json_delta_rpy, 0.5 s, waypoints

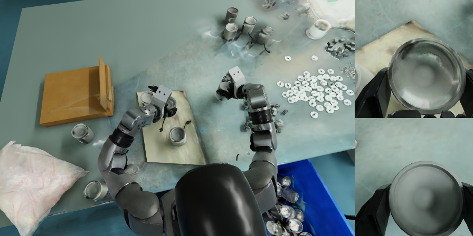R 411 -225 75, 66 28 -70, 37 -93 -2, 62. L 364 22 92, 49 -53 -69, -72 -70 2, 62. Camera 30 54 712, 40 -8 -91, -20 -98 0

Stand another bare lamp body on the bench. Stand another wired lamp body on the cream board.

{"right": {"position": {"x": 0.0, "y": -21.6, "z": -26.9}, "rotation": {"roll": -0.1, "pitch": -0.9, "yaw": -1.5}, "grip": 0.26}, "left": {"position": {"x": 13.8, "y": -27.9, "z": -37.6}, "rotation": {"roll": 1.0, "pitch": -0.2, "yaw": -3.4}, "grip": 0.26}}
